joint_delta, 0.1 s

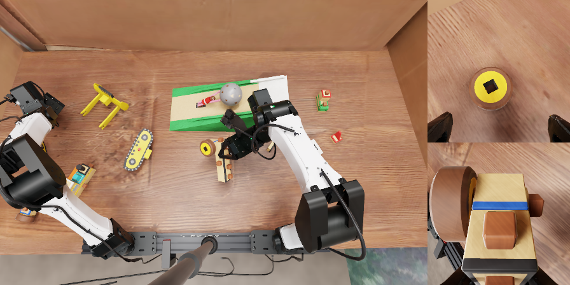R joints 14 96 73 -70 -41 -21, 258 -70 149, -16 63 -76, 50 -61 -61, 31. L joints 30 122 82 -6 -18 -17, 446 578 72, 42 59 -69, 82 -57 1, 71. Camera 53 -33 850, 33 0 -95, -1 -100 0

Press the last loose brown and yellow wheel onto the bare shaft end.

R500500500500500500469 L503509496498499497501
